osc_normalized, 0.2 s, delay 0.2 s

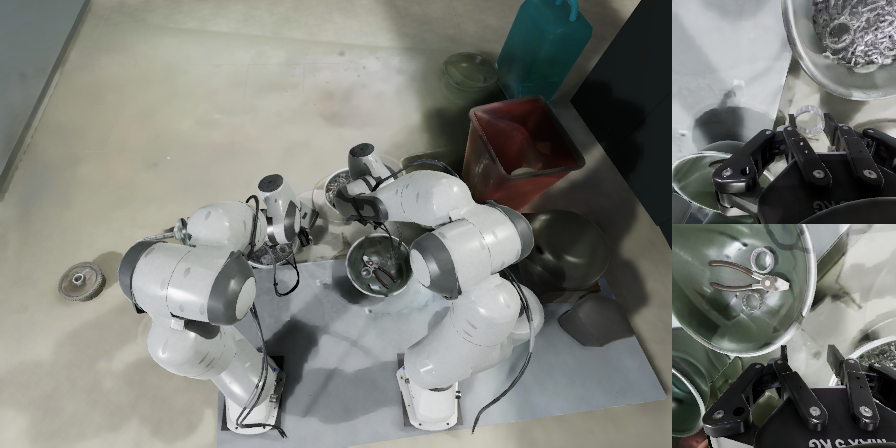R 471 -112 127, -10 -14 -99, 66 73 -17, 49. L 416 107 116, 2 -21 -98, 94 33 -5, 36. Camera -157 24 1217, 50 -1 -87, -2 -100 0

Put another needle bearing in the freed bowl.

[0.162, 0.083, 0.024, -0.016, 0.012, -0.022, -0.11, -0.101, -0.153, 0.015, -0.022, 0.003, -0.042, 1.00]
